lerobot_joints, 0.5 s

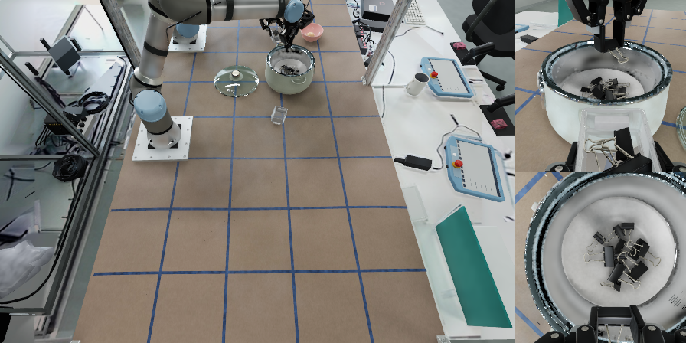R joints 115 -60 71 -102 -90 66, 581 44 189, -2 1 -100, -66 -76 0, 32. L joints -67 -102 -127 -51 28 102, 532 195 148, 27 -85 -46, -95 -30 0, 64. Camera 429 -1113 1015, 0 48 -88, 100 0 0
{"right_j1.pos": 114.9, "right_j2.pos": -59.8, "right_j3.pos": 71.0, "right_j4.pos": -102.0, "right_j5.pos": -89.8, "right_j6.pos": 66.2, "right_grip.pos": 36, "left_j1.pos": -67.0, "left_j2.pos": -101.9, "left_j3.pos": -127.4, "left_j4.pos": -50.9, "left_j5.pos": 28.1, "left_j6.pos": 101.8, "left_grip.pos": 73}

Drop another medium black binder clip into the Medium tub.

{"right_j1.pos": 115.6, "right_j2.pos": -59.7, "right_j3.pos": 69.8, "right_j4.pos": -101.4, "right_j5.pos": -90.7, "right_j6.pos": 69.0, "right_grip.pos": 0, "left_j1.pos": -67.0, "left_j2.pos": -101.9, "left_j3.pos": -127.4, "left_j4.pos": -50.9, "left_j5.pos": 28.1, "left_j6.pos": 101.8, "left_grip.pos": 28}
